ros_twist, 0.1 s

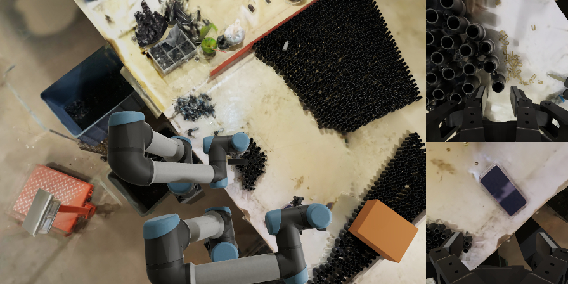R 324 -190 306, -2 -1 -100, -65 -76 2, 85. L 306 173 81, 0 0 -100, -84 55 0, 30. Camera 65 11 1457, 13 20 -97, 85 -53 0

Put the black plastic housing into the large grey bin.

right_twist: {linear: {x: 0.000, y: 0.000, z: 0.000}, angular: {x: 0.00, y: 0.00, z: 0.00}}
right_gripper: {position: 0.085}
left_twist: {linear: {x: 0.001, y: -0.001, z: -0.063}, angular: {x: 0.00, y: 0.00, z: 0.00}}
left_gripper: {position: 0.030}
